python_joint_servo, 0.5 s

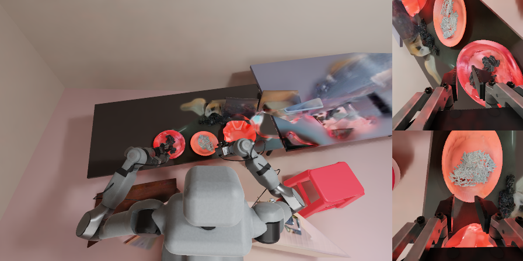R joints -35 54 -4 111 -41 -17 -76, 499 -81 112, 44 32 -84, 78 33 54, 31. L joints 67 -35 -32 -124 28 -9 61, 453 217 185, 58 -40 -70, -58 40 -71, 21. Camera -119 34 1328, 52 2 -85, 4 -100 0
right.servo_j([-0.605, 0.939, -0.077, 1.933, -0.722, -0.289, -1.321])
right.gripper.move(0.031)
left.servo_j([1.167, -0.609, -0.559, -2.163, 0.493, -0.157, 1.056])
left.gripper.move(0.021)

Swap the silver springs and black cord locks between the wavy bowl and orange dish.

right.servo_j([-0.444, 1.010, -0.269, 1.864, -0.713, -0.284, -1.341])
right.gripper.move(0.032)
left.servo_j([1.183, -0.592, -0.601, -2.156, 0.459, -0.175, 1.065])
